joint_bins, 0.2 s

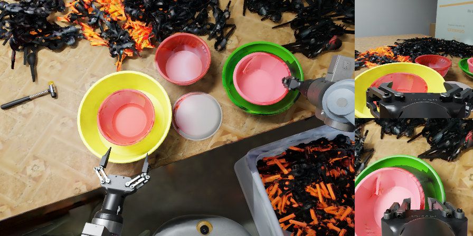R joints 7 40 -56 81 122 -24 40, 650 -268 85, 51 8 -85, -17 -97 -19, 35. L joints 98 -77 -33 -127 -11 15 3, 422 210 165, 95 -14 -29, -15 -99 -1, 103. Camera 328 25 865, 25 7 -96, 1 -100 -7

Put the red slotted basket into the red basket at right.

128 128 128 128 127 129 128 0 128 127 128 128 129 128 129 255
